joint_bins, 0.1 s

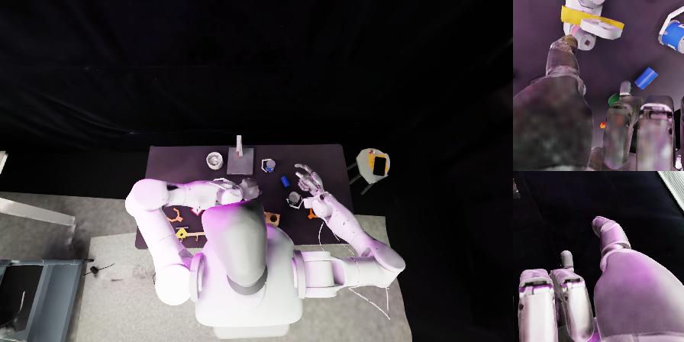R joints 7 -71 55 107 -7 -1 24, 432 -233 258, 35 86 38, -82 9 56, 48, tips -47 -69 196, -43 -131 201, -24 -81 96, -2 -80 90, 17 -88 80. L joints 113 -29 -44 113 -130 0 -10, 384 -6 131, 43 4 -90, 31 -95 11, 78, tips -52 55 188, -54 151 194, -24 86 93, -4 87 86, 15 92 76. Camera 41 -14 1267, 36 -2 -93, -3 -100 2

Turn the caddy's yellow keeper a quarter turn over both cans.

128 128 128 128 128 128 128 136 128 128 128 128 128 128 128 128 128 128 128 128 128 128 128 124 129 127 125 126 127 126 218 128 128 128 128 128 128 128 128 128 128 128 128 128 128 128
